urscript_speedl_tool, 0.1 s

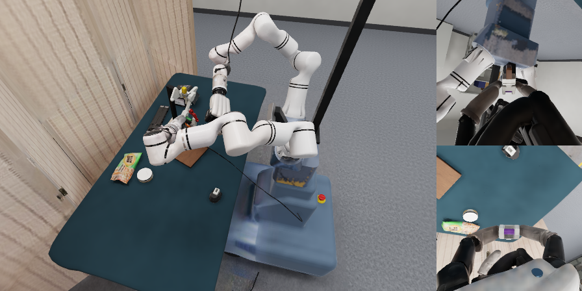R -16 686 652, -34 89 -31, 30 -21 -93, 23, tips 14 95 118, 4 119 150, -8 77 94, -25 82 78, -43 76 77. L -80 680 633, 89 41 21, -31 21 93, 27, tips 19 95 117, 44 119 142, 34 76 79, 51 74 70, 61 81 51. Camera 1053, 0 76 64, 100 0 0

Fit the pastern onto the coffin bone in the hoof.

speedl(in_tool([0.000, 0.000, 0.000, 0.00, 0.00, 0.00]), a=5) # right
rq_move(255) # right
set_thumb([0.000, 0.000, 0.000]) # right
set_index([0.000, 0.000, 0.000]) # right
set_middle([0.000, 0.000, 0.000]) # right
set_ring([0.000, 0.000, 0.000]) # right
set_little([0.000, 0.000, 0.000]) # right
speedl(in_tool([-0.004, 0.002, 0.002, 0.00, 0.00, 0.00]), a=5) # left
rq_move(171) # left
set_thumb([0.000, 0.000, 0.000]) # left
set_index([0.000, 0.000, 0.000]) # left
set_middle([0.000, 0.000, 0.000]) # left
set_ring([0.000, 0.000, 0.000]) # left
set_little([0.000, 0.000, 0.000]) # left
